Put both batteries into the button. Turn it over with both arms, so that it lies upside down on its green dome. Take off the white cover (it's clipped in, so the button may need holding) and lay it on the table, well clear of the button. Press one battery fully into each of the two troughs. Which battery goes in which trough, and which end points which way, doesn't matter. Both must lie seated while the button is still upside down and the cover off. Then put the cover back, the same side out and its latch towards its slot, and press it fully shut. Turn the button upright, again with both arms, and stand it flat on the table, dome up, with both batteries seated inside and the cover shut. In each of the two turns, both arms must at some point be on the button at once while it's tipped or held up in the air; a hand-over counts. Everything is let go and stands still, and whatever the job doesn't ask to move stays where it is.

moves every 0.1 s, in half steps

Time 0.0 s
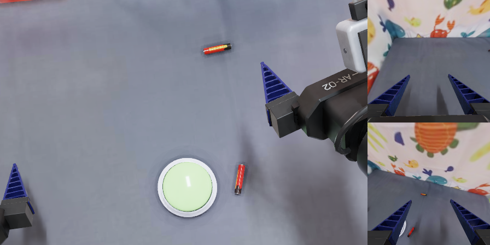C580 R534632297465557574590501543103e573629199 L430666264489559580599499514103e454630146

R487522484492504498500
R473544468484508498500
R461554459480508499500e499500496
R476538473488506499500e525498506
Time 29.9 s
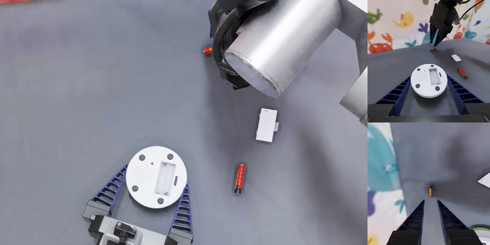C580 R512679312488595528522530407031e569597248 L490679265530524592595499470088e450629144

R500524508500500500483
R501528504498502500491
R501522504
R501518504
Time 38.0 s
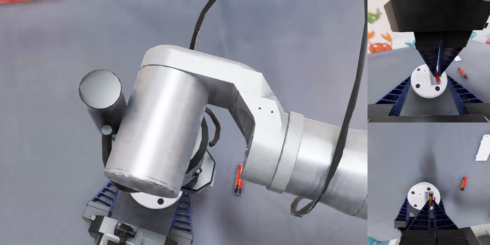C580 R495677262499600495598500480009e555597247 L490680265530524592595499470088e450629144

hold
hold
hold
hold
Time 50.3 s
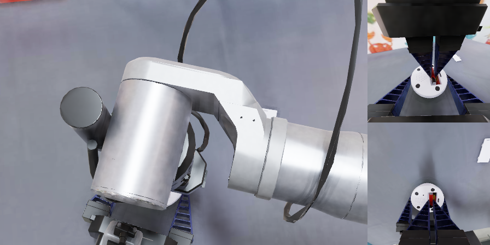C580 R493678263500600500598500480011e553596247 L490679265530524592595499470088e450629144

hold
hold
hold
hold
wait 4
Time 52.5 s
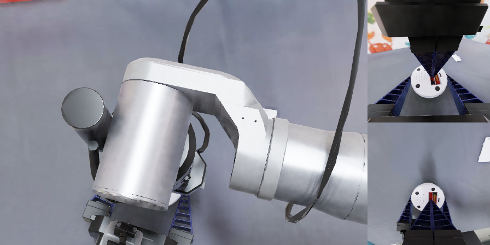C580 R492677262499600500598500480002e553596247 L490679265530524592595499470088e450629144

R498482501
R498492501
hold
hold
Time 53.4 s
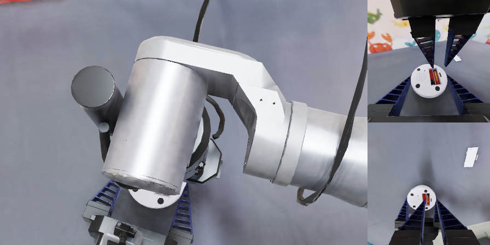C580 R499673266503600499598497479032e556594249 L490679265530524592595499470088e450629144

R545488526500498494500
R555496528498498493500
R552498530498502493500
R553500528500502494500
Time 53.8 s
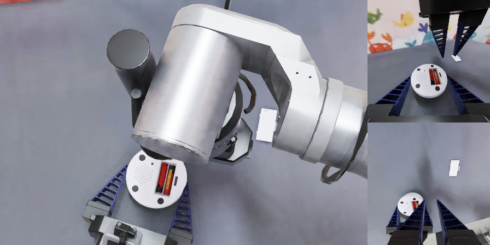C580 R509671271508600498598492480033e561592251 L490679265530524592595499470088e450629144

R561500530498500491500
R555500526498500493500
R553504528500500494500
R555506528500500494500
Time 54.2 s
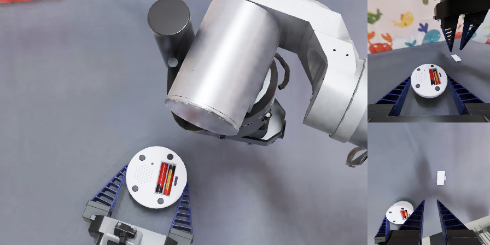C580 R520672277513599497597487480033e565590252 L490679265530524592595499470088e450629144

R553506526498502491500e515484508
R532504514e506484508
R521510514
R520518511499498496500
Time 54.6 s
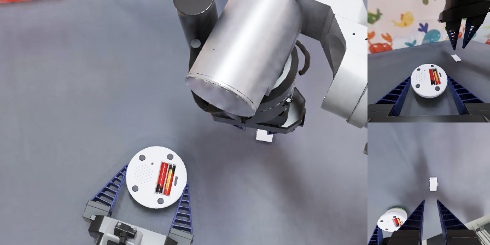C580 R527673281516599496597483480033e567588253 L490679265530524592595499470088e450629144

R522522510
R515518508
R515514506
R514512503499500496500
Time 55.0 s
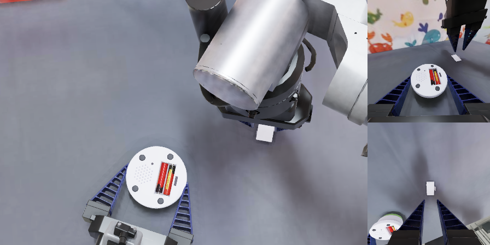C580 R530676282518598496596482480033e567589252 L490679265530524592595499470088e450629144

R511510505
R507508504
R509508506
R511510507
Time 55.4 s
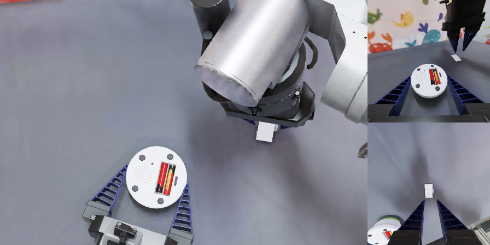C580 R532678283519598496596481480033e566589252 L490679265530524592595499470088e450629144

R510506502
R504504499
hold
hold
R497514503
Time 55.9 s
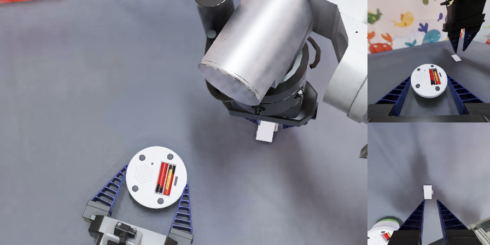C580 R532679283519598495596481480033e566590252 L490679265530524592595499470088e450629144

R497524505
R497522505
R501518502
R502516500
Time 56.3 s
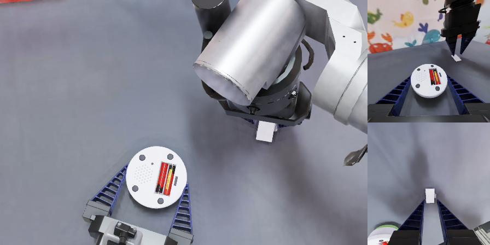C580 R532683284519598496596481480033e563591251 L490679265530524592595499470088e450629144

R504516499
R504514499
R504514499
R502514499
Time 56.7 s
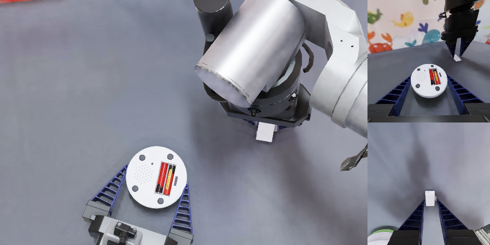C580 R532686284519598496596481480033e562592251 L490679265530524592595499470088e450629144

R502510499
R502506499
hold
hold
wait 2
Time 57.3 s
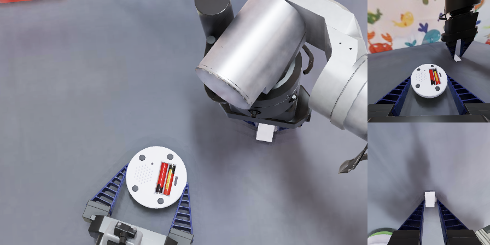C580 R532687284519598496596480480033e562593250 L490679265530524592595499470088e450629144

R500500500500498498483
R500500500500500498483
R498500500500500500489
R500500500500500500489
R500500500500500500489
R491456496501500502490
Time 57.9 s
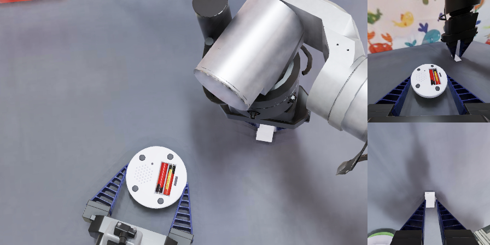C580 R533685283520598495596480480027e562592251 L490679265530524592595499470088e450629144

R484412492500500506490
R453414482503498513490
R428438467505498514490
R424470458503496511490
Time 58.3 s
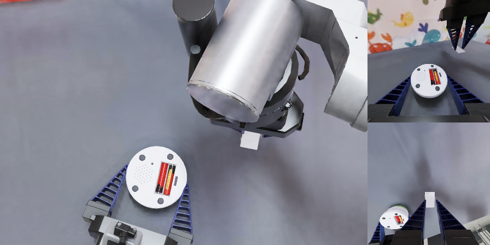C580 R523671278513599497597487480027e568588253 L490679265530524592595499470088e450629144

R430488466501498511490
R435498465502498509490
R436498467502500509490
R435498465502498509490
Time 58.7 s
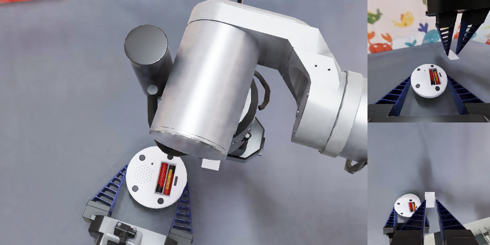C580 R510671271507600498598493480027e563590252 L490679265530524592595499470088e450629144

R441498471502498507490
R462498480
R471504484501500504490
R470508486
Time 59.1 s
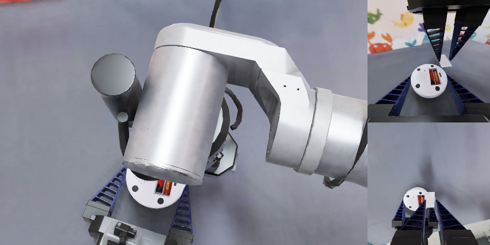C580 R501671266503600499598497480027e559591251 L490679265530524592595499470088e450629144

R471510483501500504490
R480510489
R484508490
R486506490
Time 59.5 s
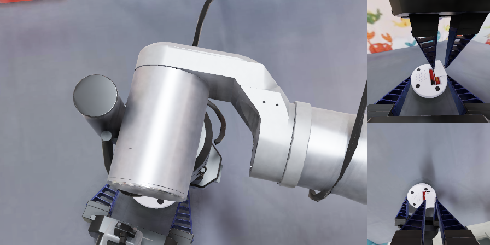C580 R497673264501600499598499480027e557592250 L490679265530524592595499470088e450629144

R489504495501500502490
R488504497
R489504493
R489504493
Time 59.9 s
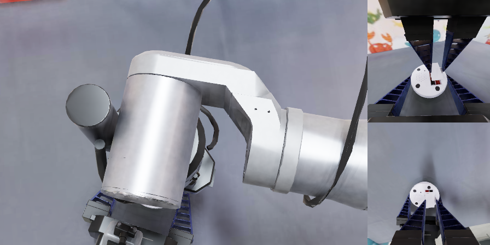C580 R495674262500600500598500480028e556593249 L490679265530524592595499470088e450629144

R493504496
hold
hold
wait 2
R500504502
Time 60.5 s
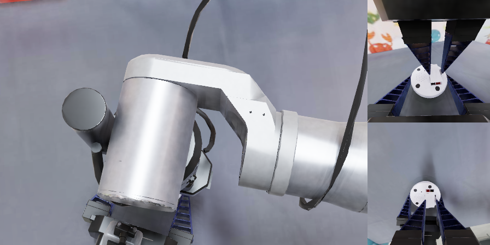C580 R494674262500600500598500480028e555593249 L490679265530524592595499470088e450629144

R502508500
R502512500
R502514499
R500512498
